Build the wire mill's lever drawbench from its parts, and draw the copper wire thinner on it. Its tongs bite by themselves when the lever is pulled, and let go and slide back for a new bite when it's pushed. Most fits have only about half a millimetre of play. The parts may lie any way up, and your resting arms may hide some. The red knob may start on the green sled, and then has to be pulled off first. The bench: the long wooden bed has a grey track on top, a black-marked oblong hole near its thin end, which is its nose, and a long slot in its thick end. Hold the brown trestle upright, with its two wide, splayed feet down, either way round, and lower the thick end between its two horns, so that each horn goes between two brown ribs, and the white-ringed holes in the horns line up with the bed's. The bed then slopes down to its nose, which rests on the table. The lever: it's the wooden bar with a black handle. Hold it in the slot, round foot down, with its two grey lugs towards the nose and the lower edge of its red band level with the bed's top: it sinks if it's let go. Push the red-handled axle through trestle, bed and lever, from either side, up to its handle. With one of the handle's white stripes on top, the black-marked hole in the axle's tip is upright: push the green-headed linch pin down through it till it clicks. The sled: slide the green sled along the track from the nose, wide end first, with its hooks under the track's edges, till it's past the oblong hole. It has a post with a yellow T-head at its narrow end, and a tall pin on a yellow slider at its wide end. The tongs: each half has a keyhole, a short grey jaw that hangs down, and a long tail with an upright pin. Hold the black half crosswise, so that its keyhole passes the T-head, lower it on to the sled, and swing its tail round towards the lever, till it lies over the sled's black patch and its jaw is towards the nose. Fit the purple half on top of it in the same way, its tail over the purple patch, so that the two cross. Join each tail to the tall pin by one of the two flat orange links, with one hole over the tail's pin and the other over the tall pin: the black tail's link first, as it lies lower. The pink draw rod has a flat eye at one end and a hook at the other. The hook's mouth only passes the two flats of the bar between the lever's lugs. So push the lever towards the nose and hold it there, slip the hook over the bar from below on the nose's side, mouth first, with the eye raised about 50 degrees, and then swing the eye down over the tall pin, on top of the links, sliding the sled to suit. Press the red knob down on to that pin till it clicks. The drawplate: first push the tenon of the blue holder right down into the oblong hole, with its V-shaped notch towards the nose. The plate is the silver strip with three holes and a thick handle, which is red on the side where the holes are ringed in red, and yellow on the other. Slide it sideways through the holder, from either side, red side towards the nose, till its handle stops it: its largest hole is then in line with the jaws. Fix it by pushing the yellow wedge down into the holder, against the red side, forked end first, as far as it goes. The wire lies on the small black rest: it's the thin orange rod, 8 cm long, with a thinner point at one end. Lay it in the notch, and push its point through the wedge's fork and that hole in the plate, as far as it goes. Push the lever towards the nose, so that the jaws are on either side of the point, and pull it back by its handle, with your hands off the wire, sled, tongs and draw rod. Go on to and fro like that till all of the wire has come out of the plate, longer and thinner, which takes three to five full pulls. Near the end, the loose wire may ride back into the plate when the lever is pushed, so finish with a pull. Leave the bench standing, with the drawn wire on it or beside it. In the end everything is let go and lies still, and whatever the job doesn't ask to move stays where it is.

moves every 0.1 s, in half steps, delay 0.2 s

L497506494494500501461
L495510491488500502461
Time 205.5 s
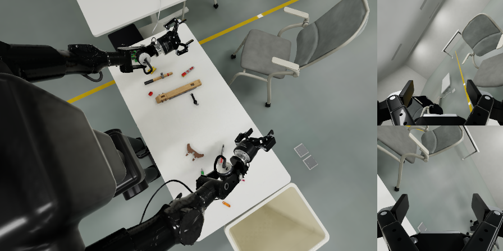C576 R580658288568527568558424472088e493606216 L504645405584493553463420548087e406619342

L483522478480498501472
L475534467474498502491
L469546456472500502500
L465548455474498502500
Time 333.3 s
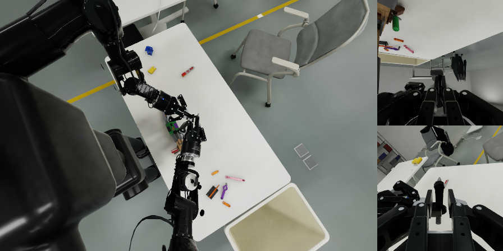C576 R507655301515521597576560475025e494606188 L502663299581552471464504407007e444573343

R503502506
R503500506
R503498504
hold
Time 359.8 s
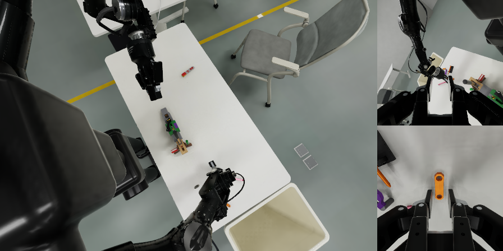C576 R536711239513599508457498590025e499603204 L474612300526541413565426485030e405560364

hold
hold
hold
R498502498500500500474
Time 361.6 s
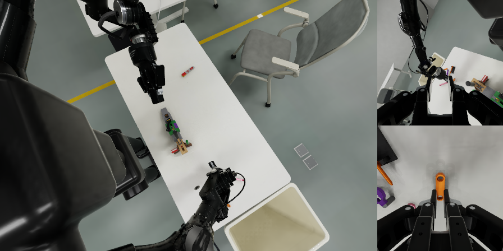C576 R535709240512599508457497590012e500601202 L476612296527540412565425486030e406560363

R492450513522506525490 L504504485
R488450516522506527490 L503502491
R489448520524508525490 L501500494e498514502
R483444523524508525490 Le496514503
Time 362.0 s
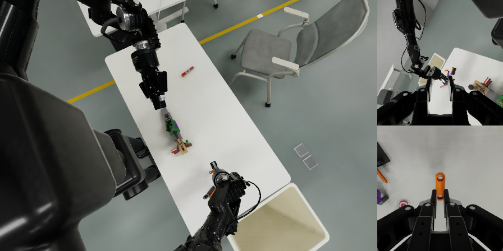C576 R532699243495598522460478589012e503596196 L478613292527540412565425486030e409561363

R481442523524508525490 L498504498
R478440530524510523490
R476442530524510523490e508474487
R484464517514504514490e510478497
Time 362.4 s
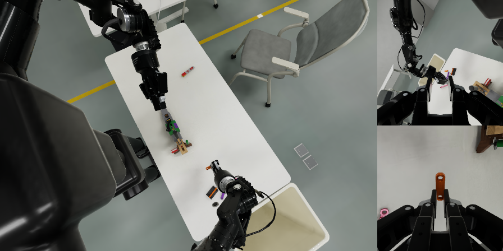C576 R526688248479590539471456585012e504592193 L478613292526540412565425486030e408563363

R488464514512504512490
R474448530521506519490
R481460521516506514490
R481464519514506514490
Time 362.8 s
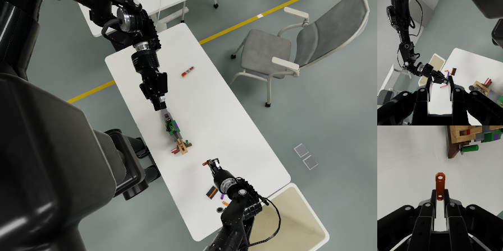C576 R521679254469580551482442580012e505589191 L478613292526540412565425486030e408563363

R472452527519508519490e505480491
R477460524517506516490e507478495
R481460521514506512490
R473448532519508517490
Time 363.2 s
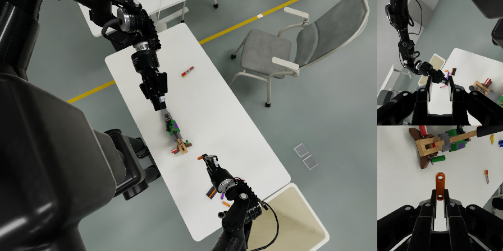C576 R515670259462569562494431572012e505587188 L478613292526540412565425486030e408563363

R477460524516506514490
R475462522516506514490
R468450529519508517490e502486490
R475458524516508514490e503484495
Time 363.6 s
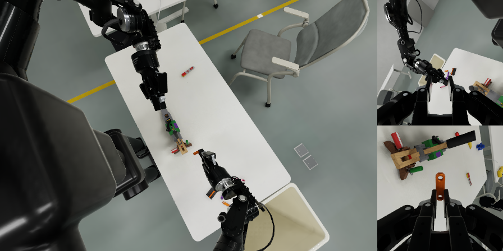C576 R510662265458557571504423564012e505585186 L478613292526540412565425486030e408563363

R477460524516508514490
R470450531521510517490
R475462524516506514490
R475462524516508514490
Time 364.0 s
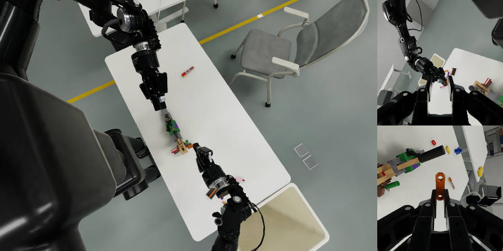C576 R504652271457542580517417553012e505584184 L478613292526540412565425486030e408563363

R468452531521510519490
R473464522516508514490
R477464522516510514490
R470452531521512519490
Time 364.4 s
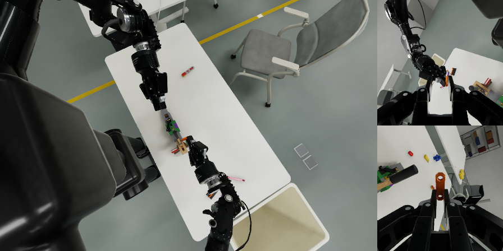C576 R498644276458528586529414542012e504585182 L478613292526540412565425486030e408563363

R477468520514506514490
R477470520516508514490
R472456528523512519490
R475470520516508514490e480534487
